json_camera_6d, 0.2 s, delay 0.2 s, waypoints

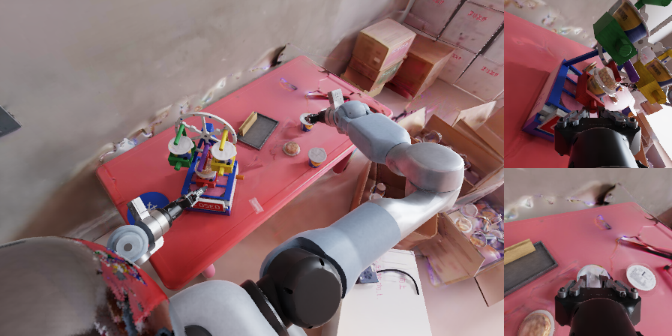R 239 -212 1119, -26 -16 95, 93 -30 20, 26. L -162 68 890, 51 -42 75, 70 -31 -64, 16. Camera 883, 0 -55 -83
{"right": {"position": [0.239, -0.212, 1.119], "rotation": [-0.254, -0.941, -0.225, 0.932, -0.300, 0.204], "gripper": 0.026}, "left": {"position": [-0.162, 0.068, 0.890], "rotation": [-0.503, -0.854, -0.134, 0.700, -0.312, -0.642], "gripper": 0.016}}

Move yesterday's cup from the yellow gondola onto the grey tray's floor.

{"right": {"position": [0.240, -0.213, 1.116], "rotation": [-0.256, -0.941, -0.223, 0.932, -0.301, 0.202], "gripper": 0.030}, "left": {"position": [-0.161, 0.070, 0.889], "rotation": [-0.495, -0.860, -0.128, 0.701, -0.307, -0.644], "gripper": 0.000}}
